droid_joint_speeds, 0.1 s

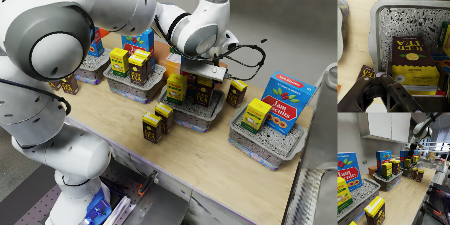R joints 10 -8 -30 -132 -1 135 -26, 508 -167 206, 18 2 -98, -12 99 0, 61. Camera -161 -398 790, 59 34 -73, 52 -85 2

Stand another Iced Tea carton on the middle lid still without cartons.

[0.00, 0.00, 0.00, 0.00, 0.00, 0.00, 0.00, 0.75]
